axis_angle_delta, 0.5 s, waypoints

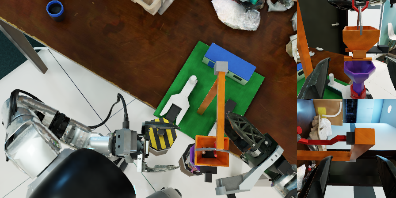R 275 -87 300, 11 99 0, 1 0 100, 60. L 186 -44 180, 62 -75 23, -77 -64 -1, 76. Camera 82 -61 987, 18 16 -97, 66 -75 0

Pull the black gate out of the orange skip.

right position: -5.3 -8.3 -7.9; rotation: -0.17 -0.46 -0.87 30.2; gripper: 3.6
left position: -0.7 -0.5 0.7; rotation: -0.70 -0.04 -0.72 2.0; gripper: 7.7
